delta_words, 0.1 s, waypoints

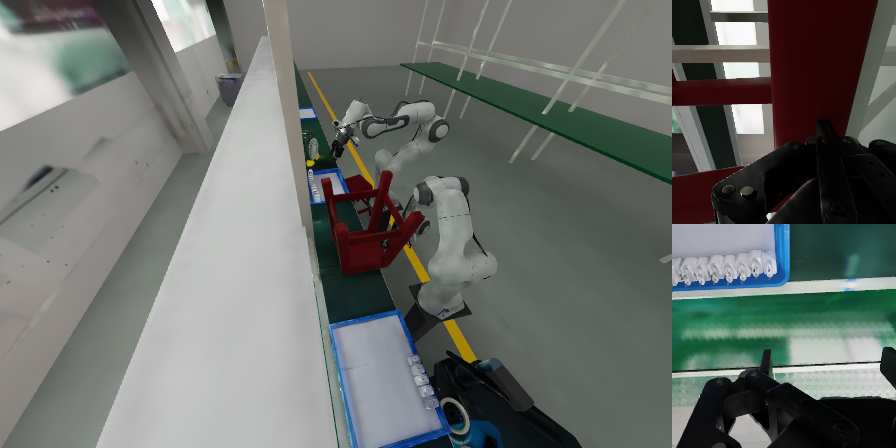R -25 633 1147, -46 88 -12, 20 -3 -98, 88. L 282 993 728, -87 0 -49, -1 100 1, 0. Camera 1021, 0 73 68, 100 0 0

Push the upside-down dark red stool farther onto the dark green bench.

L left 10 up 6 near 2 tipaway 0
